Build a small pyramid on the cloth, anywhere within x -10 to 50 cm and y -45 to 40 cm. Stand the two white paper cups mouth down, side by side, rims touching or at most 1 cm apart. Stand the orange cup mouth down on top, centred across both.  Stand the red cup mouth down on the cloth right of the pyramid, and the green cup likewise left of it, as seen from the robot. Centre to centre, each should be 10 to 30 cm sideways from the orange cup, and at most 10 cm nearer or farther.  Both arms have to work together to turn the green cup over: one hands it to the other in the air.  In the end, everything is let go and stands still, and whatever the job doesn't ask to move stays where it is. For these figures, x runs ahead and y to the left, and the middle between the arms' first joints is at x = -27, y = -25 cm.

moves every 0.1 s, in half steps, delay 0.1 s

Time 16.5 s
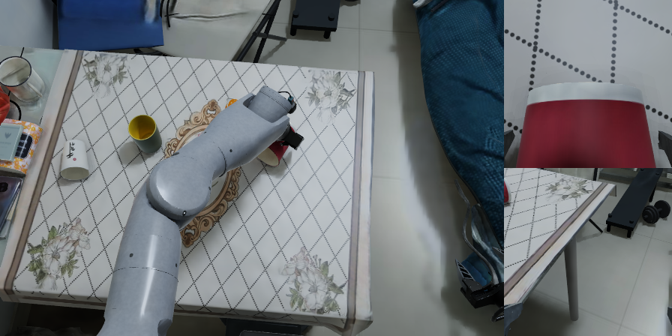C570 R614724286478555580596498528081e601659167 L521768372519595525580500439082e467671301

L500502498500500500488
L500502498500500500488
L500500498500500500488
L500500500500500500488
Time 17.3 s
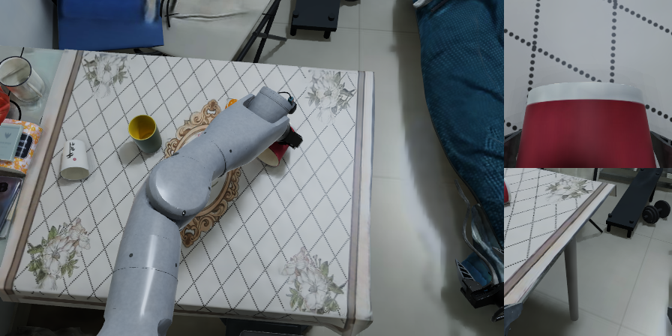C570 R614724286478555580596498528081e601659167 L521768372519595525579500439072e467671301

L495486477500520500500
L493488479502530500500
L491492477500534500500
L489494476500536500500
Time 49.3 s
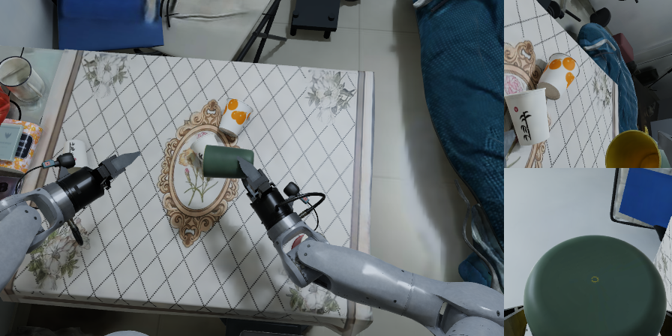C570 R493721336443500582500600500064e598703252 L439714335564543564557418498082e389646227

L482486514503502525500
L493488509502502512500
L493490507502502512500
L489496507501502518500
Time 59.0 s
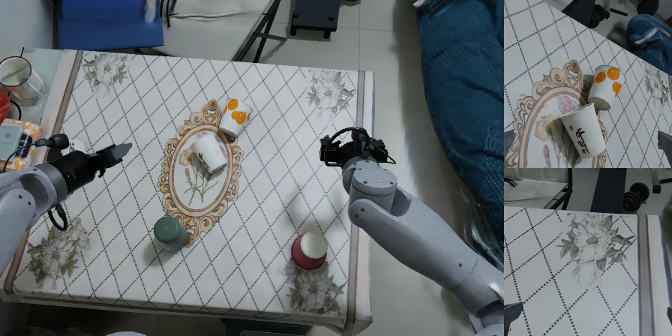C570 R555730355503564576600500497081e610691251 L432710339548561563581441495082e389645226

hold
L479510507500498502500
L458518512497498506500
L446532513493498509500
L445536517493498509500
L447540517492498511500
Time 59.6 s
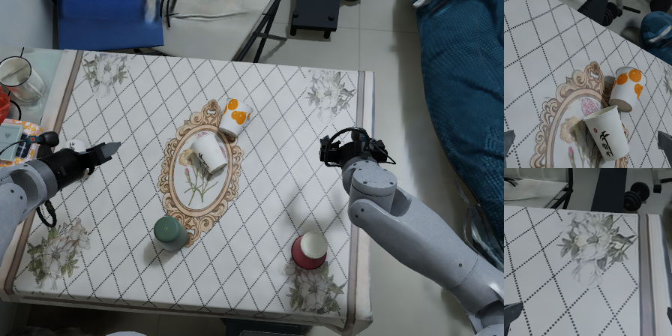C570 R555730355502564576600500497081e610691251 L423715341544565562584445497082e389646229

L447542515490496513500
L447542515490496513500
L447542517490498511500
L447542515490498511500
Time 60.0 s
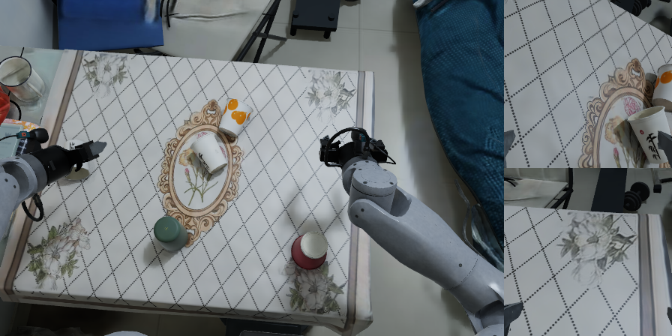C570 R555730355502564576600500497081e610691251 L412723345537572558588453503082e389649234

L449542515492496513500
L451544515490496513500
L452546513490498513500
L454542514490498511500
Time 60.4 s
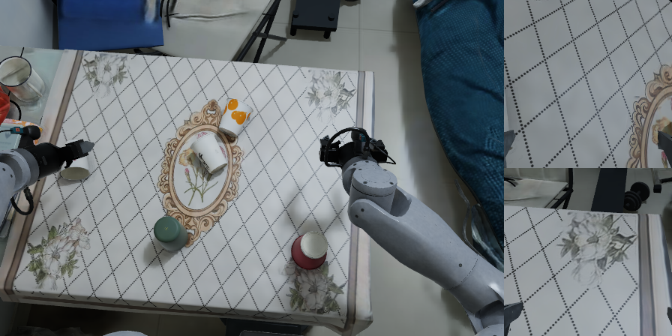C570 R555730355502564576600500497081e610691251 L401732348528579554592462507082e389652241

L460540511490498511500
L466536511490496513500
L471534508490496513500
L475530509490498511500
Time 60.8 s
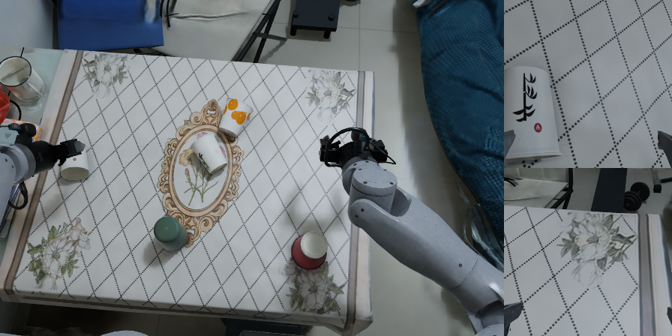C570 R555730355502564576600500497081e610691251 L393740350519585549595472512082e391656247

L475528507490498511500
L479524507490498513500
L483522506490498513500
L487520506492498513500
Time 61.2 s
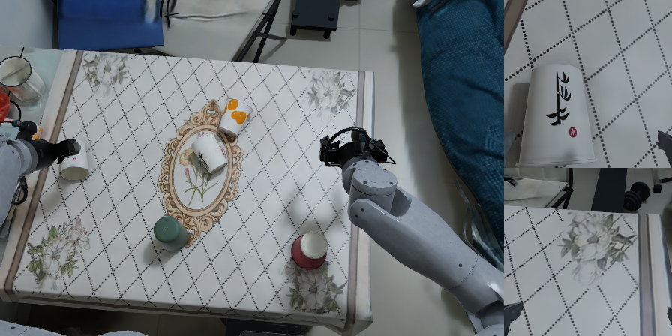C570 R555730355502564576600500497081e610691251 L387745352511590543597481515082e392658253

L487520504492498513500
L495512503495498505500
L495510503495498505500
L490512501493498509500
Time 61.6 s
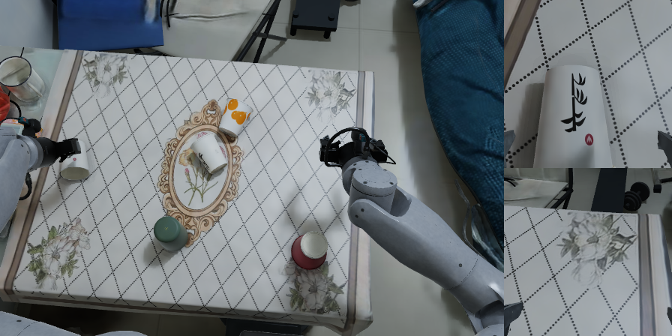C570 R555730355502564576600500497081e610691251 L385748353503592539598489517082e393660256

L498508502493500507500
L498508502495498507500
L495510503495498509500
L500510502495500505500
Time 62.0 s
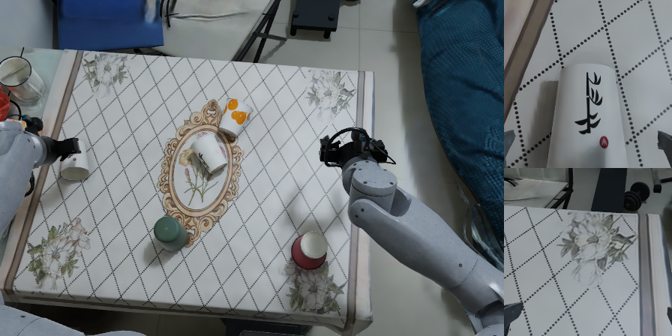C570 R555730355502564576600500497081e610691251 L383750353497594534598496519082e395661259

L500508502495500503500
L496510499
L500508502
L498504500
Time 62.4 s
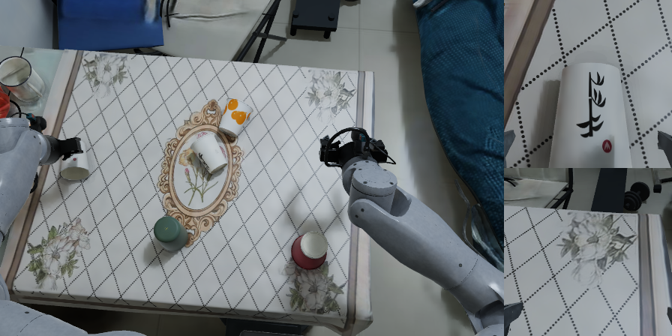C570 R555730355502564576600500497081e610691251 L383752353494595532598499519082e396662261

hold
hold
L503518505
L505534511
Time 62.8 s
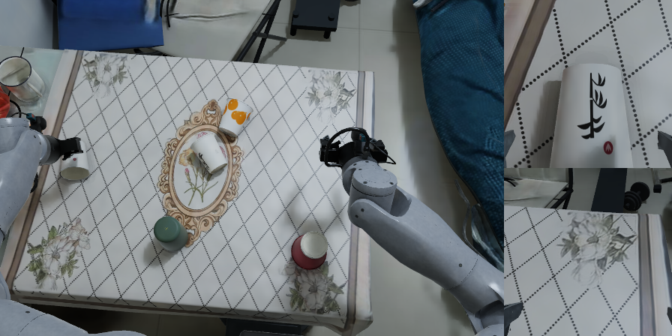C570 R555730355502564576600500497081e610691251 L383752354494594532598499519082e396663262

L507540511498502502500
L503538510498504502500
L501532510
L499530506
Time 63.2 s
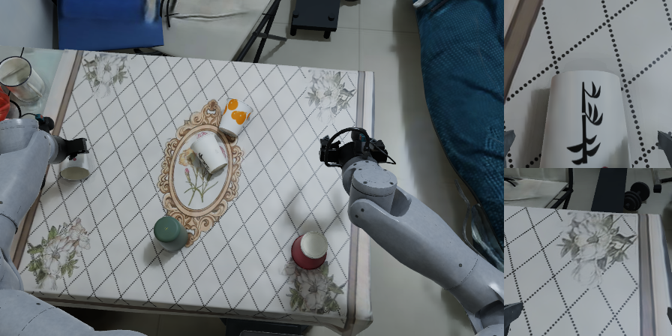C570 R555730355502564576600500497081e610691251 L384759356494595532598500518082e399666266

L499526506
L499524504
L500514502
L500514502
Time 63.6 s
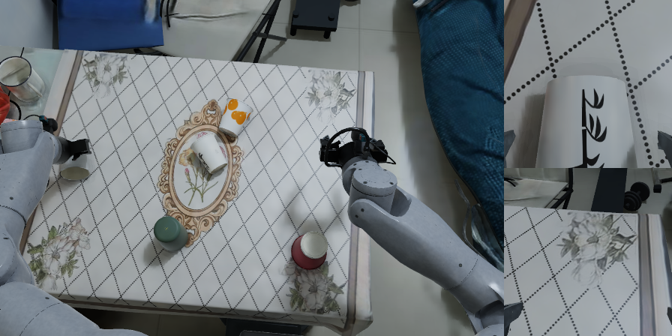C570 R555730355502564576600500497081e610691251 L383763358494595532598500518082e401668269

L499514504
L500512502
L500512502
L500512502
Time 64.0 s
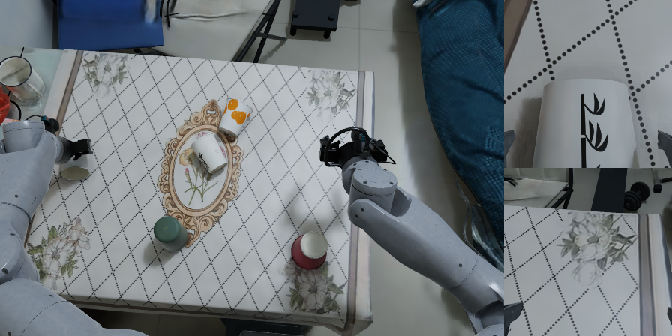C570 R555730355502564576600500497081e610691251 L383766359494595532598500518082e403669271

L500510500e505496509
L500510500e505494509
L497510504
L501506504
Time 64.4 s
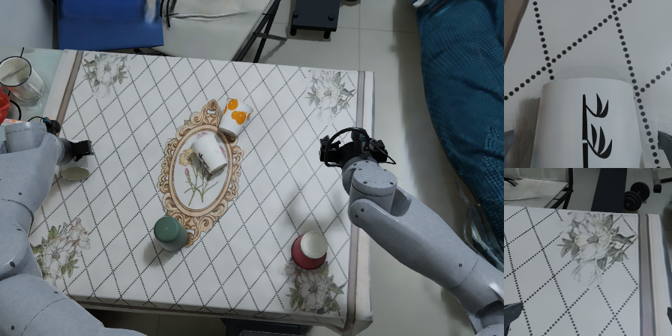C570 R555730355502564576600500497081e610691251 L383768359494595532598500518082e404670272

hold
hold
hold
L500500498500500500494
L500500498500500500494
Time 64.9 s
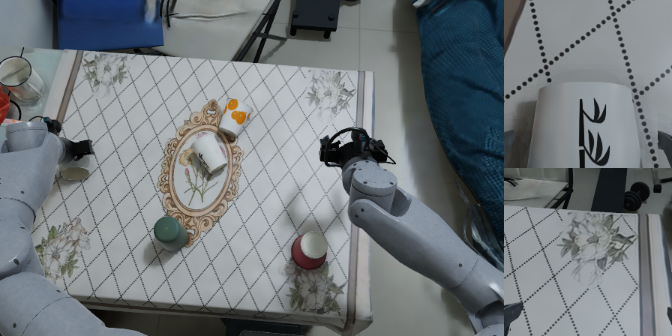C570 R555730355502564576600500497081e610691251 L383768359494595532598500518081e405670273

L500500500500500500488
L498500500500500500488
L498500500500500500488
L500500500500500500488
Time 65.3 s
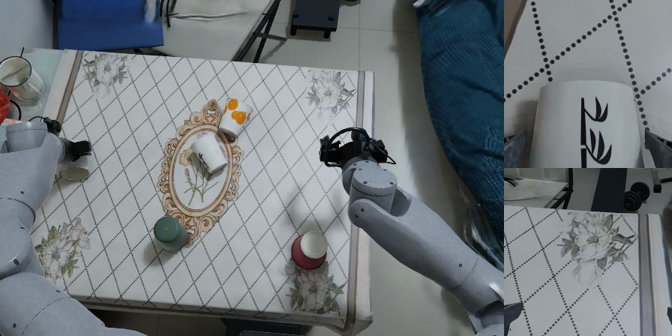C570 R555730355502564576600500497081e610691251 L383769359494595532598500518066e404670273

L500500500500500500488
L500500500500500500488
L500500500500500500494
L500500500500500500494
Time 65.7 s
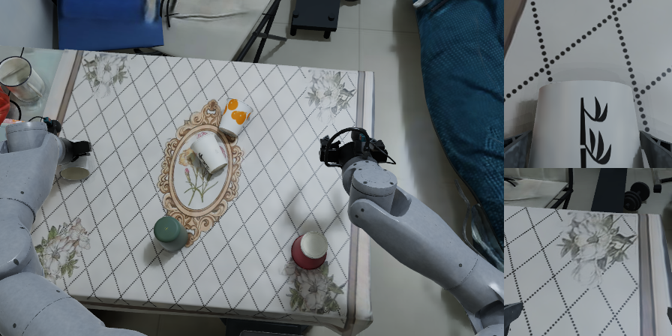C570 R555730355502564576600500497081e610691251 L383769359494595532598500518061e404670273

L506494497500506500494
L515486492500510500504
L518486490502520500500
L518490488502530500500
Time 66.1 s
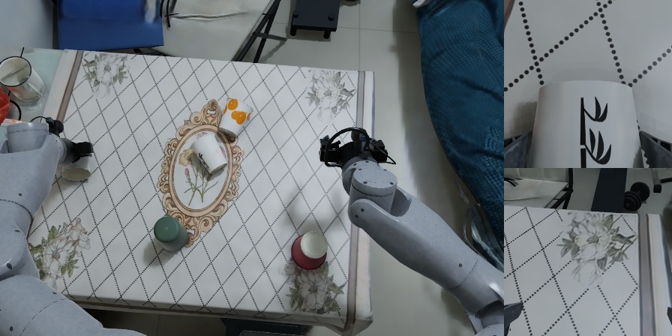C570 R555730355502564576600500497081e610691251 L386767358496595532599500511061e403668271

L518494486500534500500
L518496488500536500500
L518496488500536500500
L518496486498536500500
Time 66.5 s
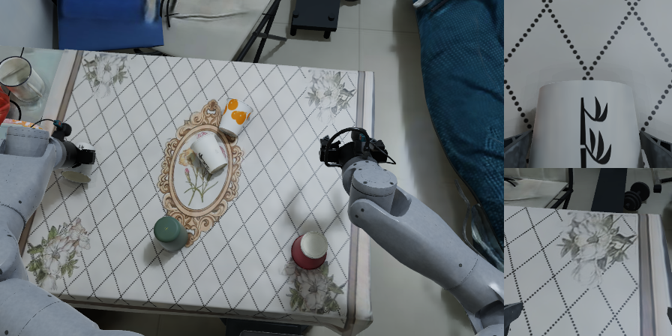C570 R555730355502564576600500497081e610691251 L390766356505594533599500485061e401666270

L520496489498536500500
L518498490500536500500
L518500490500536500500
L518500488500536500500
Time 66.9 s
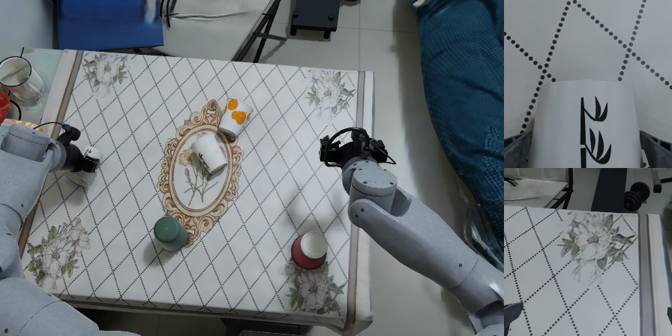C570 R555730355502564576600500497081e610691251 L394766354513595530592500461061e401665270

L519498491500536500500
L520500489500536500500
L519500491500536500500
L518502488500536502500
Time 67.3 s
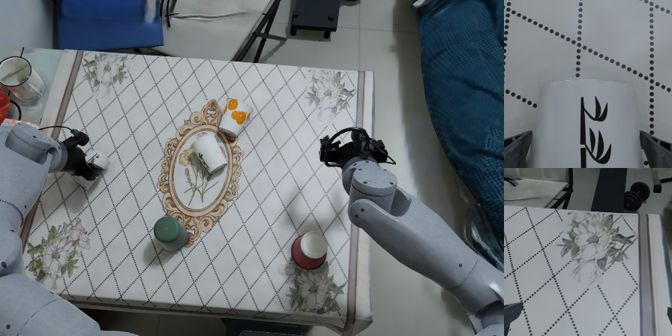C570 R555730355502564576600500497081e610691251 L398766351521594525578500437062e402664271

L518502490500536502500
L519504491500536500500
L517504492500536500500
L516504490500536500500
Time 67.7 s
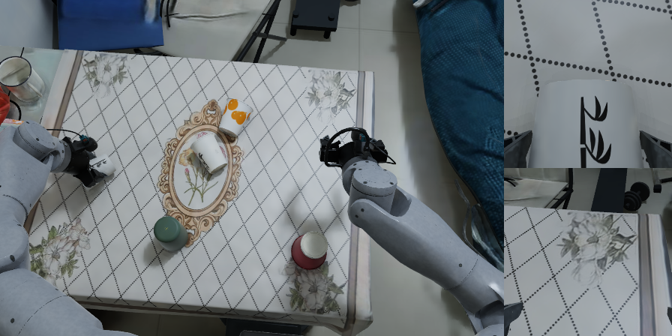C570 R555730355502564576600500497081e610691251 L402766348527595518555500416062e404665274

L513506494500530500500
L509506495500520500500
L505506497500510502500
L503508494
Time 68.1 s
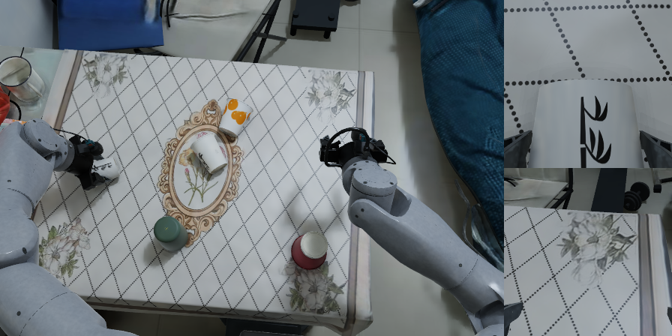C570 R555730355502564576600500497081e610691251 L405767347530594513538500407062e406666276

L506510497500502500500
L503506496500502500522
L500502498500500500522
L500500500500500500513
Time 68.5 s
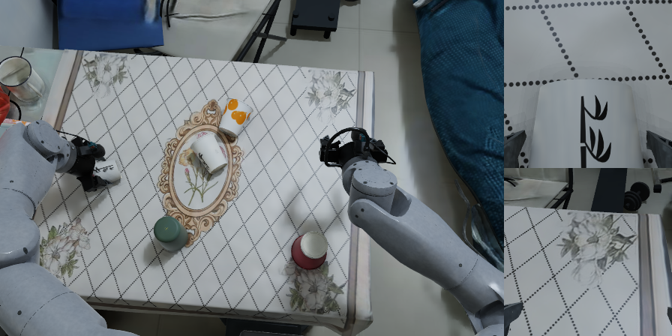C570 R555730355502564576600500497081e610691251 L406768347530595512536500407075e406666276

hold
hold
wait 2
L500500500497500506500
L500500500497500510500
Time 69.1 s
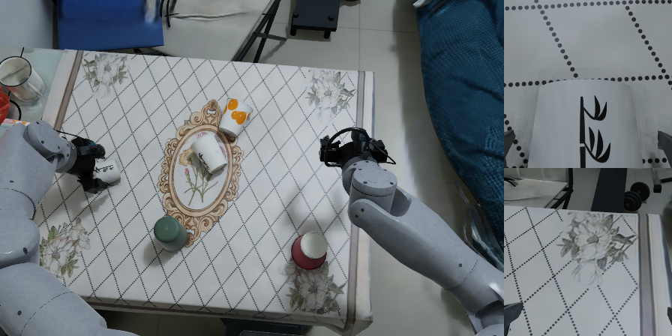C570 R555730355502564576600500497081e610691251 L405769346529595512537500407082e406666277

L506500503494502517500
L502500500490502525500
L507496505490502529500
L507496505488502531500
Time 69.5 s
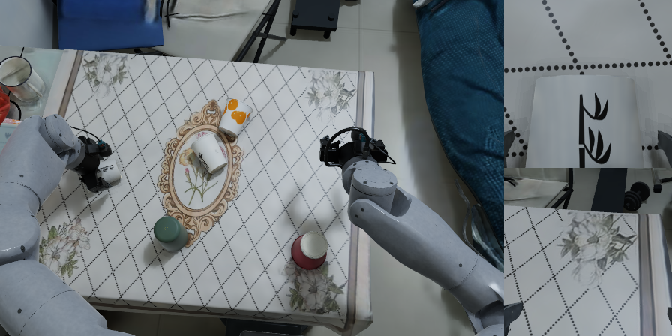C570 R555730355502564576600500497081e610691251 L404769346517598507537500407082e407664278

L511498506488502529500
L510498501488502529500
L506498501488502531500
L508498503488502531500
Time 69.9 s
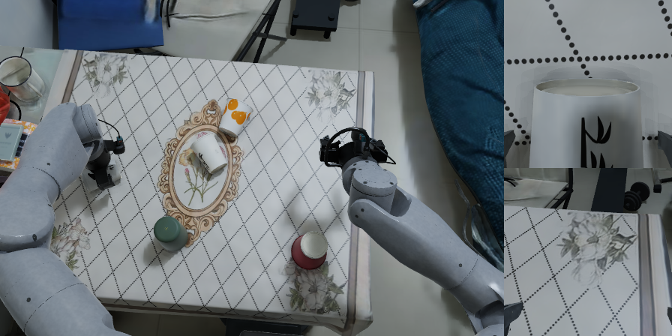C570 R555730355502564576600500497081e610691251 L404769346491600496537500407082e412662284

L506500503488502531500
L504498503488502531500e544516530
L504498501488502531500e548520529
L508502501488500529500
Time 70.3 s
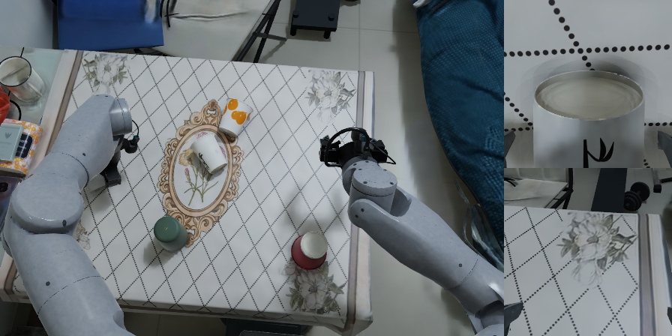C570 R555730355502564576600500497081e610691251 L404768346468594487537500407082e421664291

L504502501488502529500
L504502501490502529500
L502502500493500521500
L504502501494500513500
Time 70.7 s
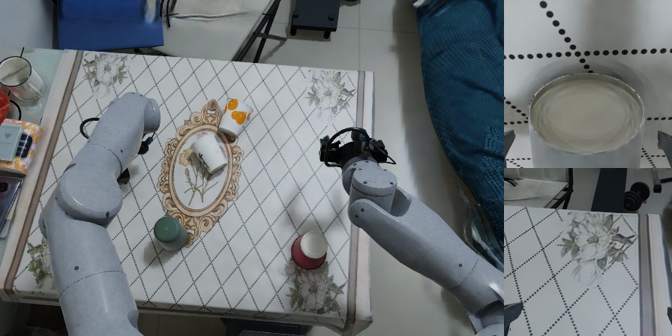C570 R555730355502564576600500497081e610691251 L404768346450585481536500407082e433669296

L500500500497500508500
hold
hold
hold
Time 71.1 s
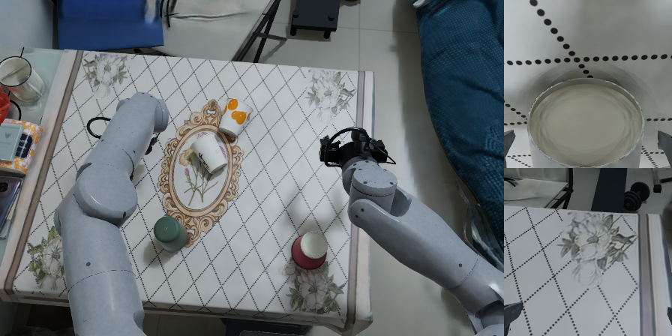C570 R555730355502564576600500497081e610691251 L405768346447582479536500407082e437671297

L500500500500500500494
L500500500500500500494
L500500500500500500488
L500500500500500500488
L500500500500500500488
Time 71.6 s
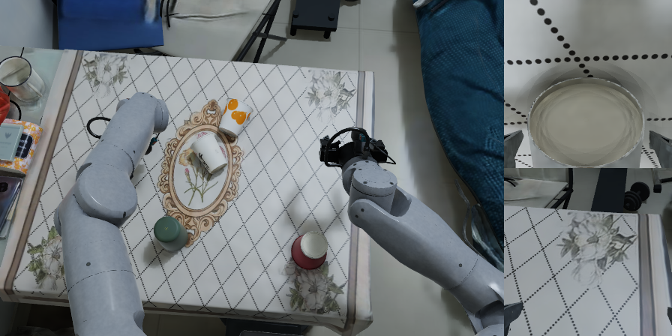C570 R555730355502564576600500497081e610691251 L405768346446582479536500407070e437671297

L500500500500500500488
L500500500500500500488
L500500500500500500488
L500500500500500500494
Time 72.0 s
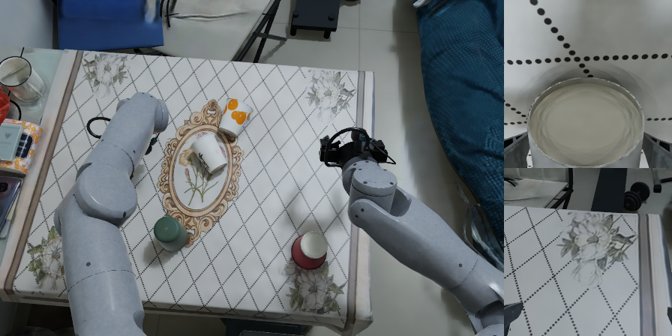C570 R555730355502564576600500497081e610691251 L405768346446582479536500407061e437671297

L500500500500500500494
L502474498500500498494
L506448497500502498504
L519422495499504490500
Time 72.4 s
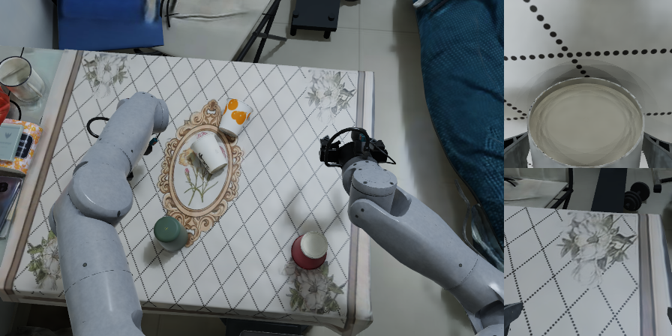C570 R555730355502564576600500497081e610691251 L405765345447582479536499407060e434667297

L534412487498508484500
L547412482497510479500
L560420474495512477500
L560438474497512475500
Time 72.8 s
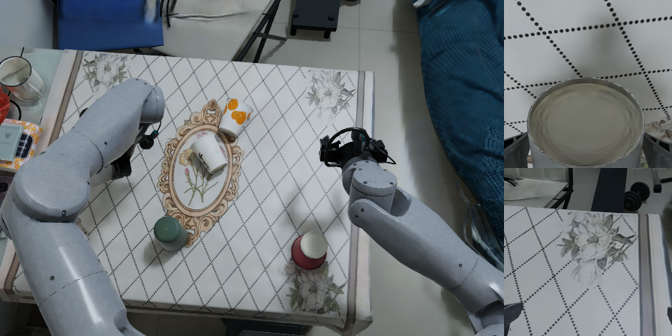C570 R555730355502564576600500497081e610691251 L414748342456587479530493405060e424651294

L556454478497512475500e475444478
L556464476495512475500e482452481
L551464479495514477500
L556470474495512475500
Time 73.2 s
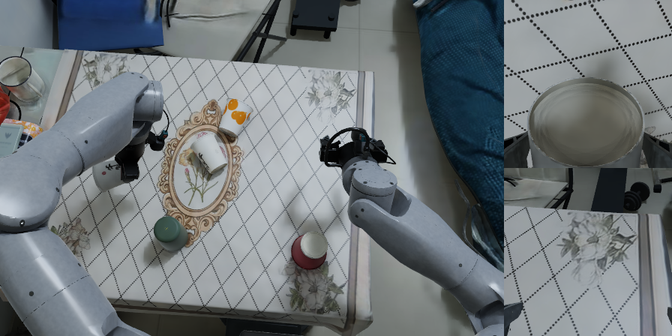C570 R555730355502564576600500497081e610691251 L426739336470593479520485403060e418641289

L558472474495512475500
L560476472496512473500
L562480472496512473500e488480484
L562482472495512475500e493480489
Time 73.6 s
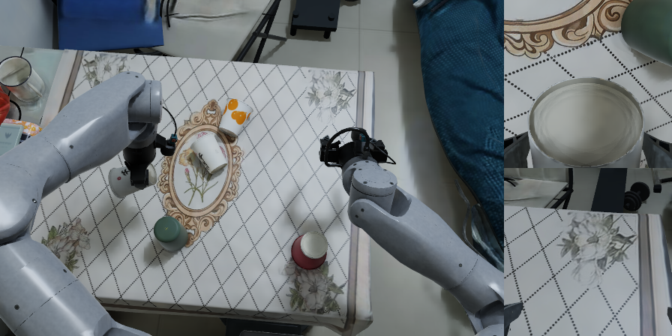C570 R555730355502564576600500497081e610691251 L436735332483596478509479403060e414638285

L558484474497512477500
L562488472495512475500
L562490472495512475500
L565492471495512475500
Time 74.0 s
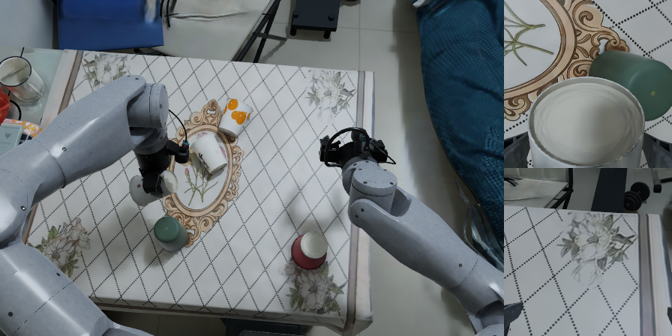C570 R555730355502564576600500497081e610691251 L451732325501597475495475403060e413637283

L565496469495512475500
L563498470495512475500e500500500
L563500468495512475500e502502502
L561504470495512477500
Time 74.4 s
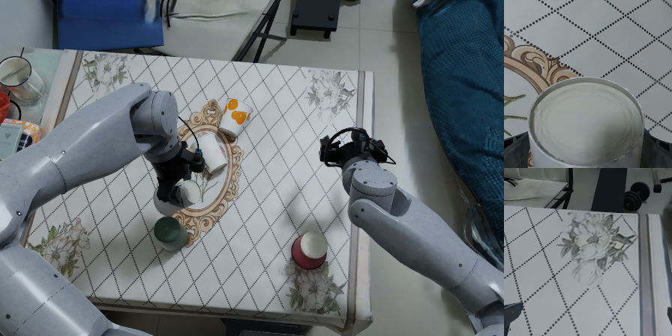C570 R555730355502564576600500497081e610691251 L464731319516594471482474405060e412638283

L565506469495512475500
L563508468495512475500
L563508468493512475500
L563514468493512475500
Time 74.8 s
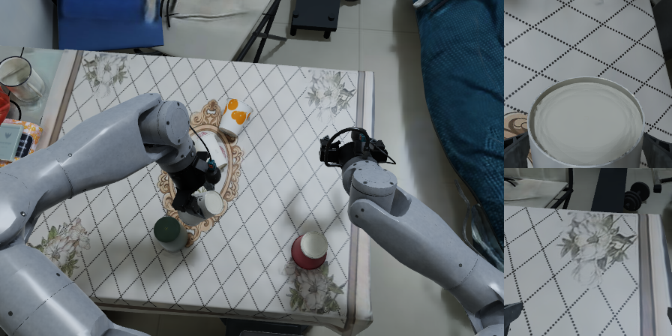C570 R555730355502564576600500497081e610691251 L476732313528590466471475408060e412640283

L563518470495512477500
L561520468495512477500
L561520468493512475500
L557526472493512475500
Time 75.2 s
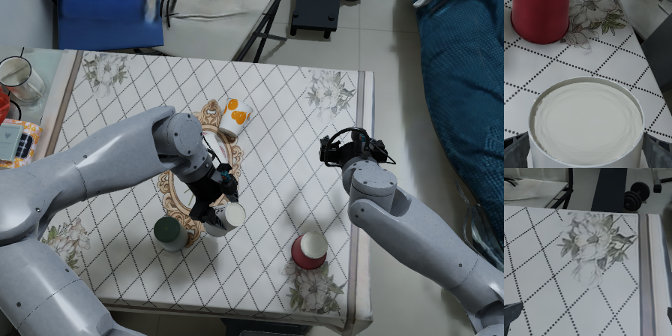C570 R555730355502564576600500497081e610691251 L490736307541581459457478413060e414646287

L554530475495512475500
L550532477493512477500
L544532478493512477500
L537532483495510477500
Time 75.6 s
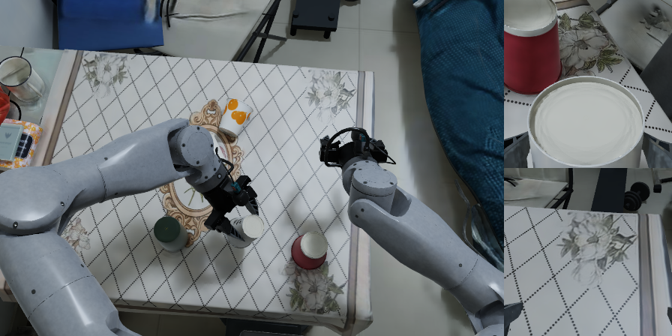C570 R555730355502564576600500497081e610691251 L500742301551571451445484418060e419653290

L531530484493510475500
L526528488493510475500
L519530491493510477500
L517528492495512477500
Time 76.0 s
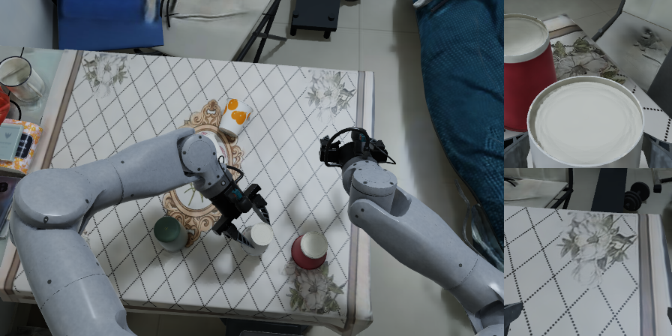C570 R555730355502564576600500497081e610691251 L506747299559559444436492424060e424662293

L515526494495512477500
L513524496495508481500e524548499
L508524497496504487500e520540499
L506512499497502494500
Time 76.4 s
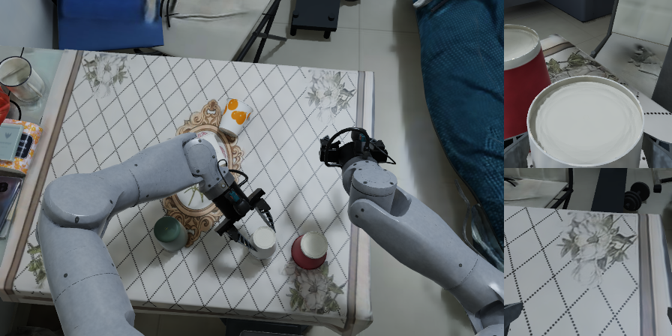C570 R555730355502564576600500497081e610691251 L508753297562548438429499429060e429671294

L506510501
L506510501
L504508499
L502508500
